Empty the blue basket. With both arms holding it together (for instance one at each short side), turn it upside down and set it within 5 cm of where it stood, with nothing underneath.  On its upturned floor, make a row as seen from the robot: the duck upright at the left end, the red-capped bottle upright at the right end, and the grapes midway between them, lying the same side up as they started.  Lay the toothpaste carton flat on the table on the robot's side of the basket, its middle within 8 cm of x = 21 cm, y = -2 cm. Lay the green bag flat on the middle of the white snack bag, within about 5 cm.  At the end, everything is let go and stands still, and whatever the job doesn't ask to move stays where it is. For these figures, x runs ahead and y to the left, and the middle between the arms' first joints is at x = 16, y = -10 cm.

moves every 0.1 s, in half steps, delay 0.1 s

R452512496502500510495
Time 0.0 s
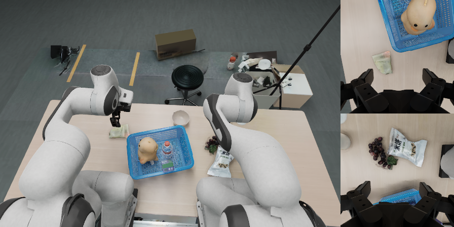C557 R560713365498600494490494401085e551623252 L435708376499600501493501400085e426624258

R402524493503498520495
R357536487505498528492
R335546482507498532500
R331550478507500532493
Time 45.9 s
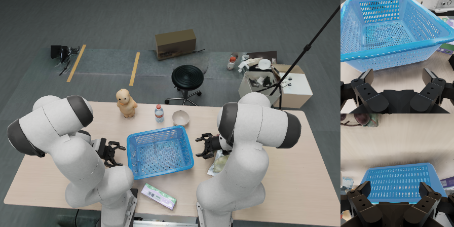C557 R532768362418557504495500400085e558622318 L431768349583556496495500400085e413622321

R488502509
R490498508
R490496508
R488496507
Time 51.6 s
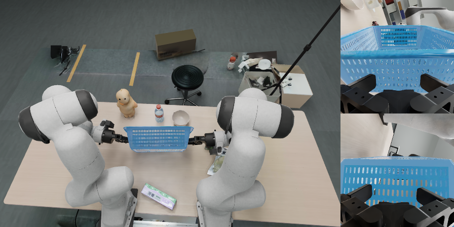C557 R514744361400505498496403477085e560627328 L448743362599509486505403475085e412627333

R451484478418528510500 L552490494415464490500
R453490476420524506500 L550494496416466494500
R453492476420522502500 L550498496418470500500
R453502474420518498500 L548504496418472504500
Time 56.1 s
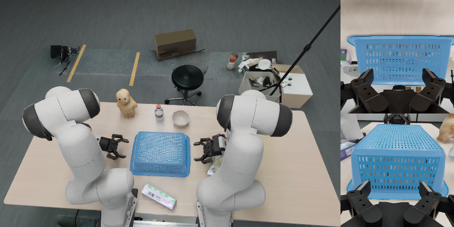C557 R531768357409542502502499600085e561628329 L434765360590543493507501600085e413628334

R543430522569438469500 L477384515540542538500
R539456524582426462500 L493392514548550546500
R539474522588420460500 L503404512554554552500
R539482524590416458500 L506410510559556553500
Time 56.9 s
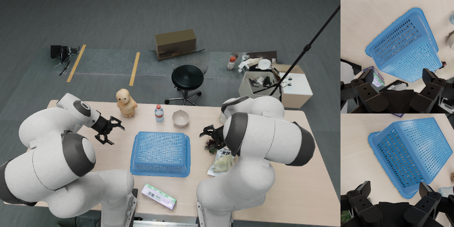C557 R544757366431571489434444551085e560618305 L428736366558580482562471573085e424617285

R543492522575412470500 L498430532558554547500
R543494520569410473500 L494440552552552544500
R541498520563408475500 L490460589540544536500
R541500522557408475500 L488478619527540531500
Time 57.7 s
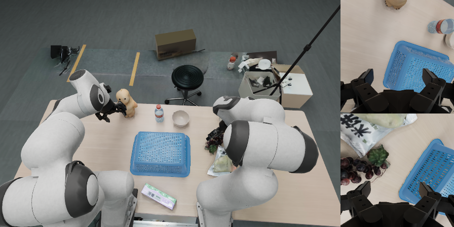C557 R557757373458590488427459446084e559617300 L427720387522598500594479526085e427618275

R546514534533402474495 L481514701499532524500
R548518536531402475500 L481514703499530522500
R548520538531402475500 L481512703501530522500
R546518538531402475500 L481510703503530522500
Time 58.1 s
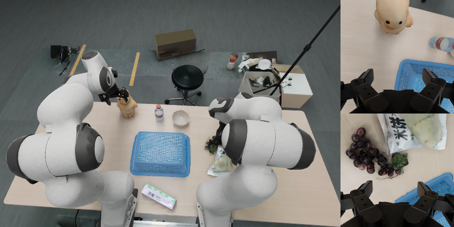C557 R563759376474596486459476412079e558617302 L425719411511599499599489511085e427616299

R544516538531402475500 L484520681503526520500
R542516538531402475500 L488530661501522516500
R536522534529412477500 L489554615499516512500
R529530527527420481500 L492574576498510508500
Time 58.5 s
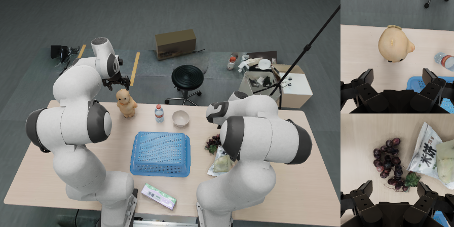C557 R570762381491599491504491400079e558618305 L423721434503600501600497499085e428619319

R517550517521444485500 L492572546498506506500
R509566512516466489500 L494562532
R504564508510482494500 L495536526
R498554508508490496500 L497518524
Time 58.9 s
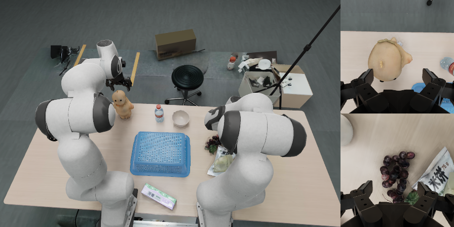C557 R574769382498600497530498405079e557619311 L423730439501600498600499496085e428623328

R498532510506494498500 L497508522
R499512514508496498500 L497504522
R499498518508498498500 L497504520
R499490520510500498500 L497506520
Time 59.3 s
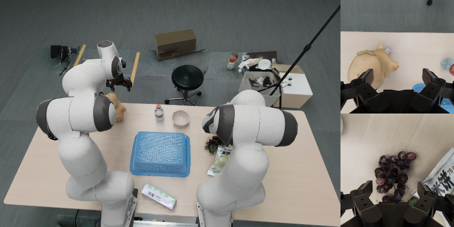C557 R573776381499600496533496406079e556622318 L423731439501600498600499496085e428623329

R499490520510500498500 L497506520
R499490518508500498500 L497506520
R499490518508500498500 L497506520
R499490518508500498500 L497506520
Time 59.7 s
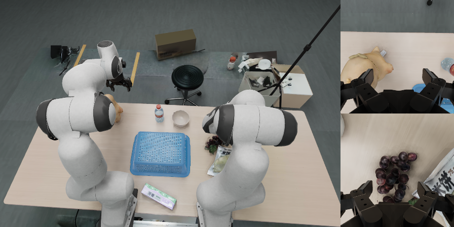C557 R574776381499600496533497406079e556622318 L423731439501600498600499496085e428623329

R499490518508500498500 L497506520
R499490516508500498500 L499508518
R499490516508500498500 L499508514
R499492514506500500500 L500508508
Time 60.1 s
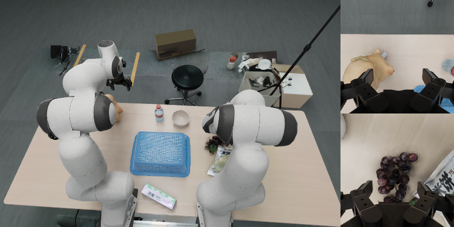C557 R574775382499600497533497406079e556622318 L422731441500600500600500495085e428624330

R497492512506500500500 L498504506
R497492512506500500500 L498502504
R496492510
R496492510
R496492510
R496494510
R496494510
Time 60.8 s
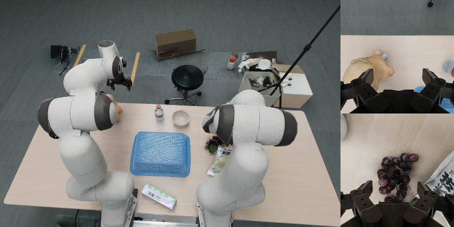C557 R574775382499600498533498406079e556622318 L422731441500600500600500495085e428624330

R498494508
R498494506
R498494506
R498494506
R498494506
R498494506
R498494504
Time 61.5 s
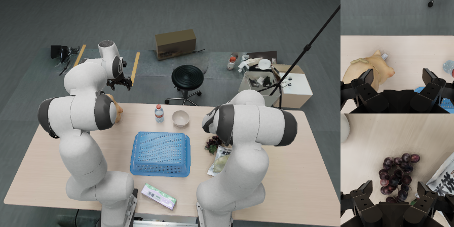C557 R574775383500600499533499406079e556622318 L422732442500600500600500495085e428624331

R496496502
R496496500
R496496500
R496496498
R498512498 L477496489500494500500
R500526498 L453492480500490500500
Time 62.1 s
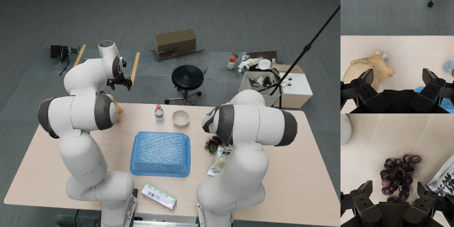C557 R574775384500600500533500406079e556622318 L422732442500600500600500495085e428624331

R500542496 L433490471500486500500
R504554494 L422488462500486500500
R508556494 L420490454500484498500
R510554496 L425494447500486498500
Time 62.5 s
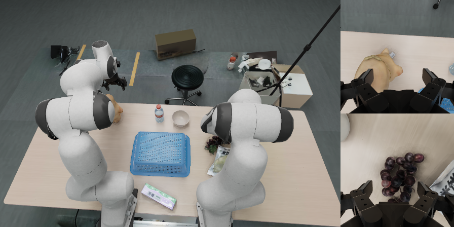C557 R573779384499600501533501406079e555624322 L413731441499600500600501502085e426624330

R510542500 L431498445500488498500
R508530504 L435502445502488498500
R506520506 L452502452502494498500
R504512506 L468500459
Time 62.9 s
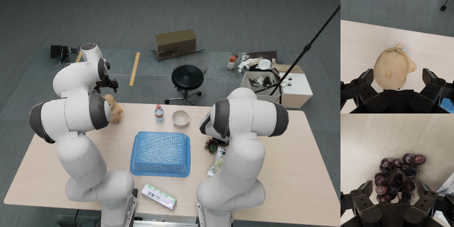C557 R573784383500600500533500406079e555626327 L401732436499600499599502510085e424623328

R504510504500498500460 L487496469
R506508504500500500460 L499494476
R506508502500500500460 L505494480
R506508502500500500463 L505494480
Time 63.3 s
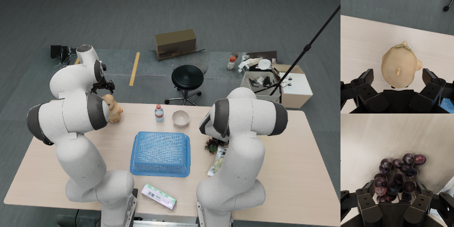C557 R573784383499600500534500406065e555627328 L397732434499600499599502512085e423623327

R506510500498500500466 L505496480
R506510500498500498466 L505496482
R506510500498500498467 L505496486
R506510500 L503496488
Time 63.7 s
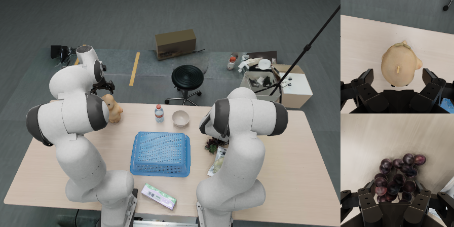C557 R573784383499600500534501406063e555627328 L397732433499600499599501511085e423622326

R496500508 L503496488
R487490519 L504496490
R485446517 L504498492
R484404509 L504498492
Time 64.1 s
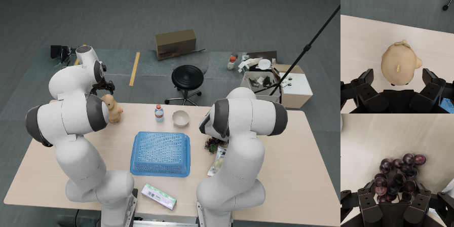C557 R573784385500600501535501406063e555626326 L398732432499600500599501511085e423622325

R486360497 L504498492
R485328485 L504498492
R479318473500502504490 L502498494
R472320463 L502498494
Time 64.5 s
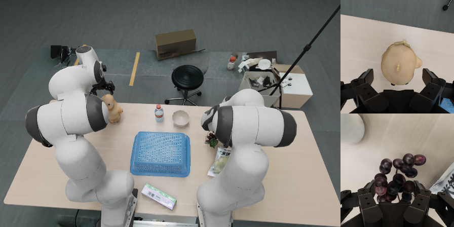C557 R572768388502600500536499407063e555621314 L398732432499600500599501511085e423622325

R440358451500490504490 L502498494
R413394444498478502490 L502498496
R377440440498466500490 L502498496
R353472439498456498490 L502498496
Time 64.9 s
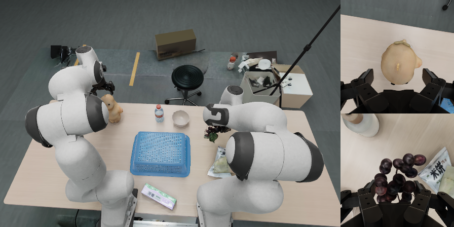C557 R564748386499600501543502410063e559616292 L398732432499600500599501510085e423622325

R343490439498450496490 L502500496
R343496441496448496490 L502500496
R345496445498446496490 L502500496
R349494449498446498490
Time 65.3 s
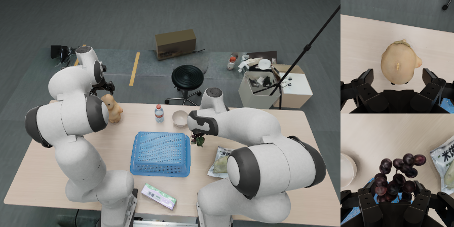C557 R540746381500600501565501424063e558616286 L398732432499600500599501510085e423622325

R350494451498446500490
R350494453496446500490
R352494459496446500490
R350496467496446498490
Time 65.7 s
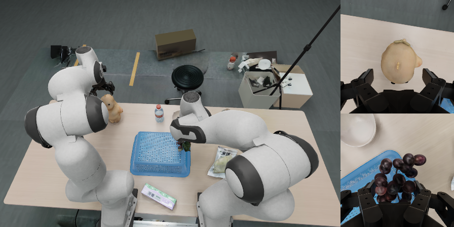C557 R515746374499600501583501445063e556616286 L398732431499600500599501510085e423621324

R348498471496444498490
R347502475496444496490
R371522480496454496490
R395542485496464496490
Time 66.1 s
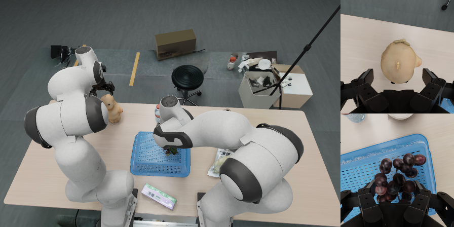C557 R492745369499600502596502471063e551616290 L398732431500600500599500510085e423621324

R440550495496478498490
R472550503496488498490
R492536508
R498518510
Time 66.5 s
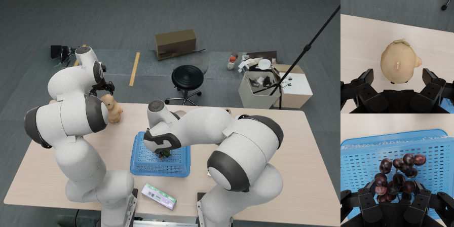C557 R482751366500600500598500483063e544617297 L398732431500600500599500510085e423621324

R498504510
R498498508
R500496508
R502498506
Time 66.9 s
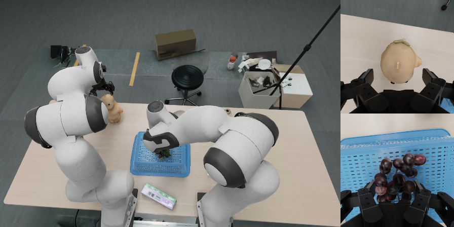C557 R482753367500600500599500483063e542617299 L398732431500600500599500510085e423621324

R502498506
R502498506
R502498506
R502498506
R502498506
R502498504
R504500504
R504500504
R504500502
R504500502
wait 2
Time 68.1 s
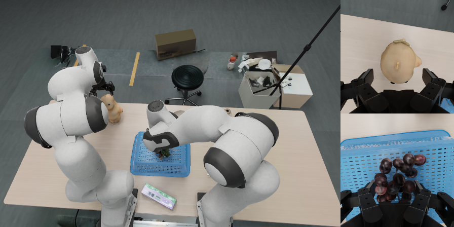C557 R481753367500600500599500483061e542617299 L398732431500600500599500510085e423621324

R504500502500500500470
R504500502500500500471
R502500500500500500471
hold
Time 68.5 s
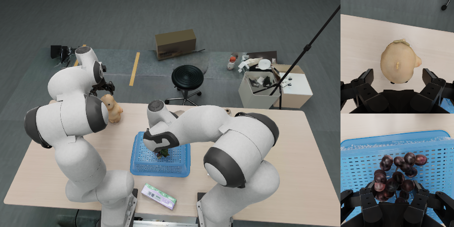C557 R482753368500600500599500483059e542617299 L398732431500600500599500510085e423621324

hold
R500508500
R500514500
R500520500
R500524500
R500524500
R502524500
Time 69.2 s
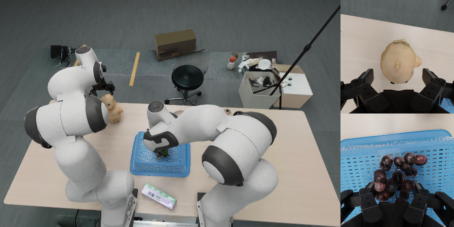C557 R482755368500600500599500483059e541618300 L398732431500600500599500510085e423621324

R502518500
R502514500
R502508500
R502504500
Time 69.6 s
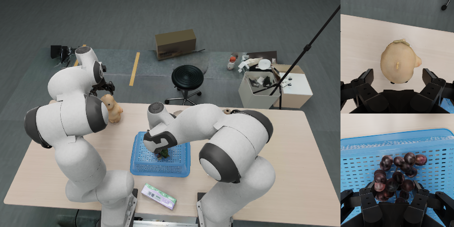C557 R482757368500600499599500483059e540618302 L398732431500600500599500510085e423621324

R502502500500500500516
R502502498500500500516
R502502498500500500516
R502502498500500500510
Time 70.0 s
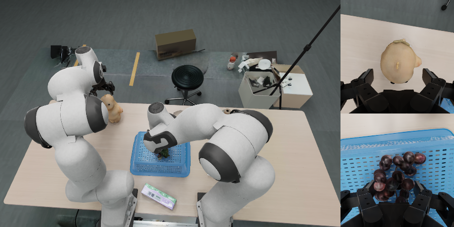C557 R482757368500600499599500483069e540618302 L398732431500600500599500510085e423621324

hold
hold
R500470498
R500436498
R500406502500504502500
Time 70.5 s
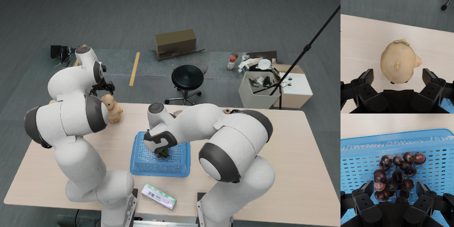C557 R482757368500600500599500483075e540618301 L398732431500600500599500510085e423621324

R502384504498508502500
R503392530492530508500
R505410554487550513500
R506438584481572519495
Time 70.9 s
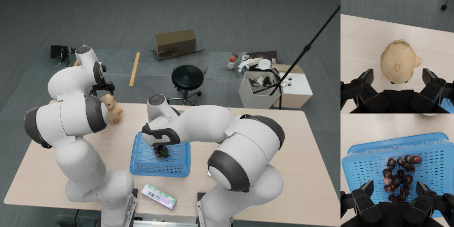C557 R480744371496600499597504476075e545617296 L398732431500600500599500510085e423621324

R503458604475586521495
R497472614471594523494
R490480621469596523500
R484484623467596524495
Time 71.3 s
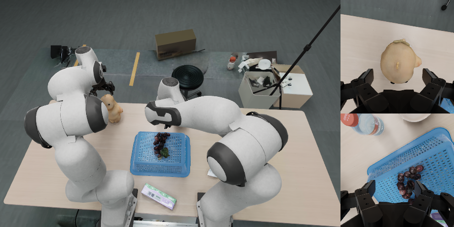C557 R482736387480598495578513439068e545617300 L398732431500600500599500510085e423621324

R478484623467596524500
R476480621467598526495
R476478621467598526500
R477486611469588525500
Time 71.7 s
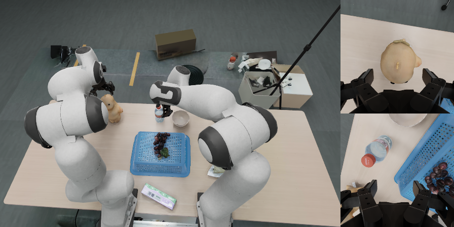C557 R481734406463593497538512408063e542620310 L398732431500600500599500510085e423621324

R479496601471580523500
R479528571479554515500
R480554545484534509500
R481560523490520502500
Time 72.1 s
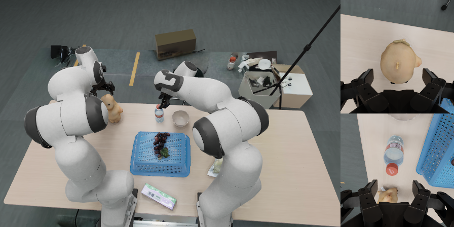C557 R481734419453588502502504400062e539623318 L398732431500600500599500510085e423621324

R480554511494512500500
R480530507496506500500
R480508505
R480494507
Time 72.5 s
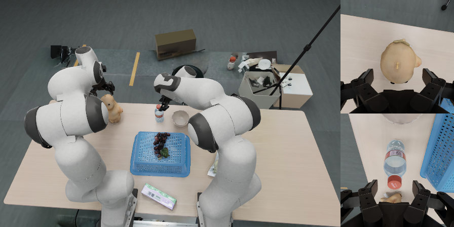C557 R481743420453588502496500400062e536626323 L398732431500600500599500510085e423621324

R482488507
R482490505
R484492503
R484494501
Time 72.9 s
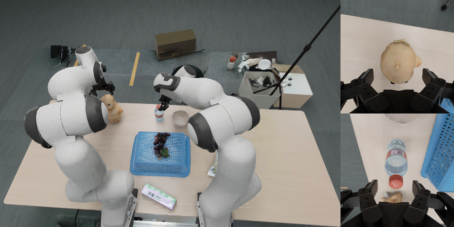C557 R480743421453588502496501400062e536626323 L398732431500600500599500510085e423621324

R484494501
R484494501
R486494501
R490496500
R494498500
hold
